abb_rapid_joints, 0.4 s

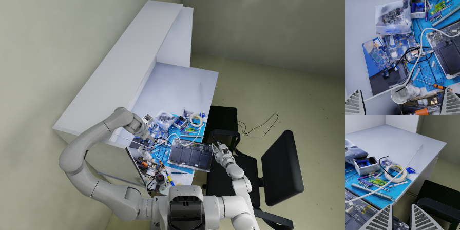R joints -80 -18 19 -166 18 -78 11, 445 -242 206, 83 15 -54, 24 -96 11, 25. L joints -96 59 130 -117 -144 71 38, 463 219 340, 32 -3 -95, -59 -79 -18, 119. Camera -142 31 1435, 57 1 -82, -2 -100 -3
T_ROB_R: MoveAbsJ [-79.7,-17.5,18.8,-166.0,18.1,-78.1,10.6], vmax, fine, tool0;
T_ROB_R: g_MoveTo 25.5;
T_ROB_L: MoveAbsJ [-96.2,59.4,130.0,-117.5,-144.0,70.6,38.1], vmax, fine, tool0;
T_ROB_L: g_MoveTo 118.6;

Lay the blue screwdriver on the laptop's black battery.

T_ROB_R: MoveAbsJ [-59.2,-49.1,15.5,-149.1,79.7,-79.4,-31.0], vmax, fine, tool0;
T_ROB_R: g_MoveTo 24.8;
T_ROB_L: g_MoveTo 119.3;
